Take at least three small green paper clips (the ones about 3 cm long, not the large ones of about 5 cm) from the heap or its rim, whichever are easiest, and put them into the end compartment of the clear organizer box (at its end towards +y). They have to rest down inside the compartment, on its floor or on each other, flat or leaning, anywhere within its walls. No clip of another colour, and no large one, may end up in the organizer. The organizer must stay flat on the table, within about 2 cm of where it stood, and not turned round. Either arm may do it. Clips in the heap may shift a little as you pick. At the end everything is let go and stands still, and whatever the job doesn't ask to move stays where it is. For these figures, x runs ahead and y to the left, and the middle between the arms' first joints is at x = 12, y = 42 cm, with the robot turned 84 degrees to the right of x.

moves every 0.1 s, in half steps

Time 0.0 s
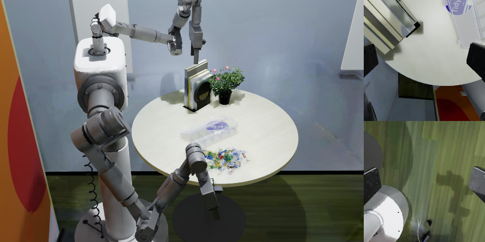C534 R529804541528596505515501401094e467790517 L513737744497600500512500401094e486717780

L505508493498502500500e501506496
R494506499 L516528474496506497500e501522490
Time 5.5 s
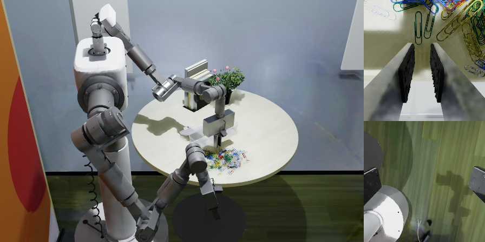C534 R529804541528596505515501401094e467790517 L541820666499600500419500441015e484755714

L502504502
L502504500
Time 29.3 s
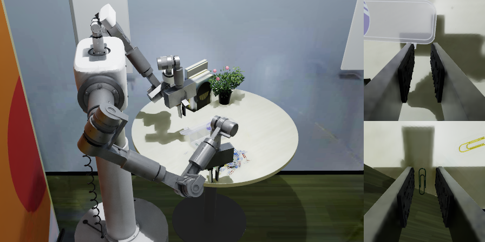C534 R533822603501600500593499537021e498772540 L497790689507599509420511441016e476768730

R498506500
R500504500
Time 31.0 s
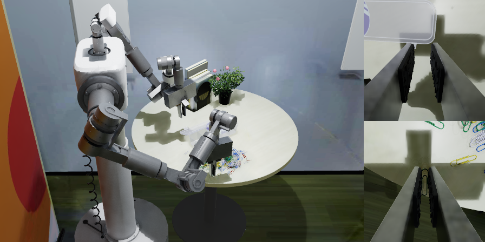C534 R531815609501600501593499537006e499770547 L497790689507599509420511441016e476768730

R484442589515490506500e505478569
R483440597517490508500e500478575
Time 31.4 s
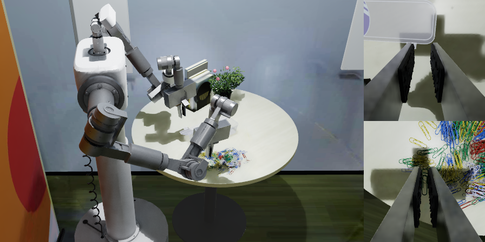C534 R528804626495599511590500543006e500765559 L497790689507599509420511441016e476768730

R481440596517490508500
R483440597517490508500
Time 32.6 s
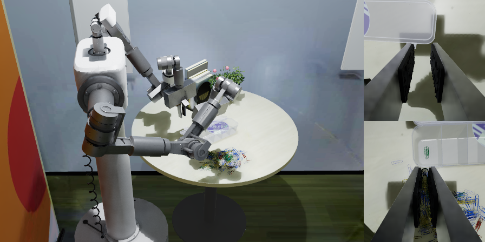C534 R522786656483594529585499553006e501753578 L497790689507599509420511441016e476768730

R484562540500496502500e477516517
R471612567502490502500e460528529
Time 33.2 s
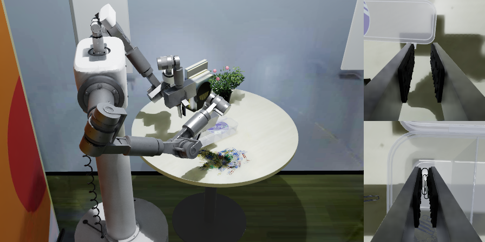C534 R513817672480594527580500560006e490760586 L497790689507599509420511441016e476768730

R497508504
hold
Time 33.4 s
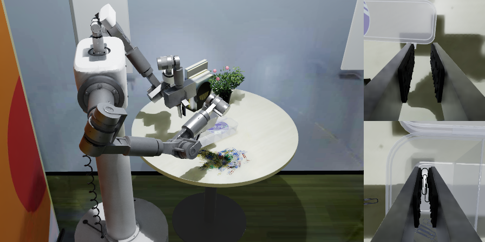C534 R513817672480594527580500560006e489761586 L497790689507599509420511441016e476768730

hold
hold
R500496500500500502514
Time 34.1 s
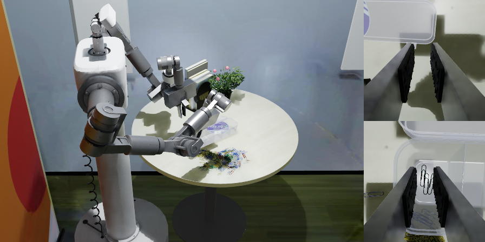C534 R514812671480594526580500560016e491758586 L497790689507599509420511441016e476768730

R521418481
R525426479
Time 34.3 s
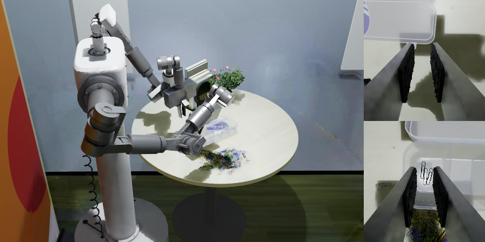C534 R516802669479594526580500561016e495754586 L497790689507599509420511441016e476768730

R525438479
R516466488
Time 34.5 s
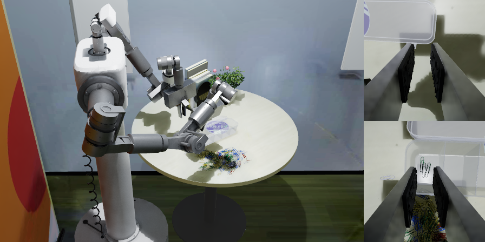C534 R518797667479594526580500561016e497752585 L497790689507599509420511441016e476768730

R506490497
hold
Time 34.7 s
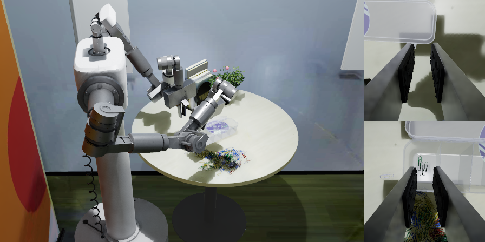C534 R519795667480594527580500560016e498751585 L497790689507599509420511441016e476768730

hold
hold
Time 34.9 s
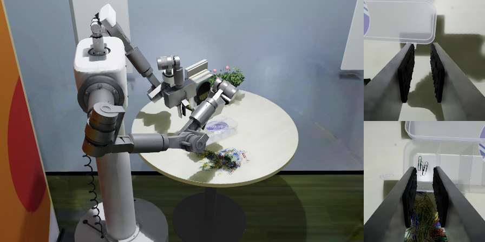C534 R519795667480594527580500560016e498751585 L497790689507599509420511441016e476768730

hold
hold
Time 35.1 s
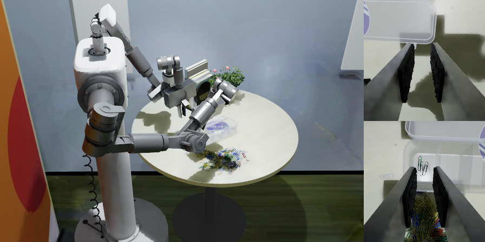C534 R519795667480594527580500560016e498751585 L497790689507599509420511441016e476768730

hold
hold
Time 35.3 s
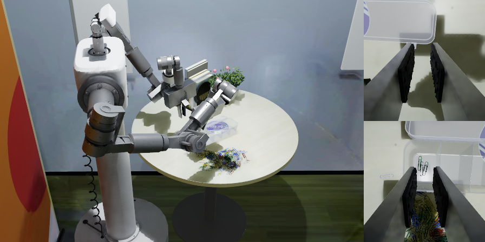C534 R519795667480594527580500560016e498751585 L497790689507599509420511441016e476768730

hold
hold
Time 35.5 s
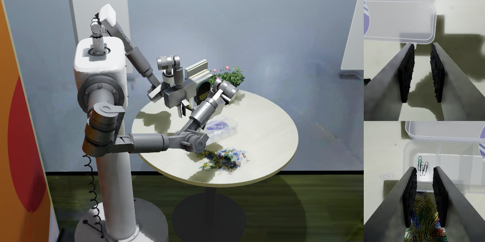C534 R519795667480594527580500560016e498751585 L497790689507599509420511441016e476768730

hold
hold
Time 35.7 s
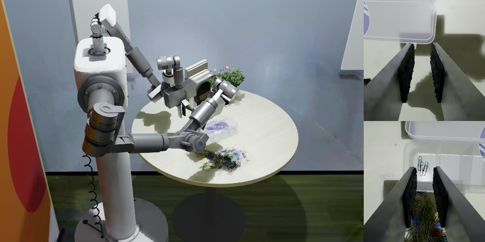C534 R519795667480594527580500560016e498751585 L497790689507599509420511441016e476768730

done
